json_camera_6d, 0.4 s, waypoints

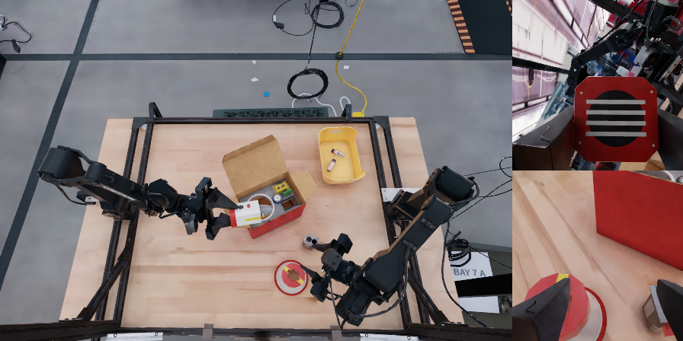R 153 245 869, -68 -14 72, 54 -76 37, 63. L -55 113 791, 94 13 -31, 8 81 57, 48. Camera 1032, -2 -41 -91
{"right": {"position": [0.153, 0.245, 0.869], "rotation": [-0.496, -0.641, -0.585, 0.544, -0.755, 0.366], "gripper": 0.063}, "left": {"position": [-0.055, 0.113, 0.791], "rotation": [-0.330, 0.566, -0.756, 0.080, 0.814, 0.575], "gripper": 0.048}}

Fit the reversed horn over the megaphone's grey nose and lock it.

{"right": {"position": [0.137, 0.276, 0.859], "rotation": [-0.636, -0.694, -0.338, 0.603, -0.720, 0.344], "gripper": 0.075}, "left": {"position": [-0.055, 0.113, 0.791], "rotation": [-0.330, 0.566, -0.755, 0.080, 0.814, 0.575], "gripper": 0.005}}
